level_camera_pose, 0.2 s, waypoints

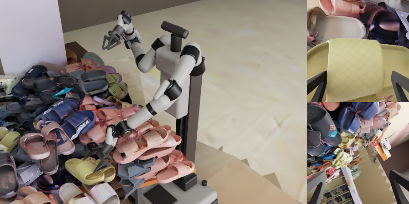R -251 815 1706, -57 60 -56, 40 -39 -83, 89. L -297 1182 1203, -67 64 -37, -62 -20 76, 89. Base. Camera 1382, 0 56 83, 100 0 0
R437704676443560444540461417089 L426795551433564463438480576089 B500500500

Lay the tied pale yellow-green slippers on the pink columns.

R438704676444561444540461417089 L425796551433564463438480576089
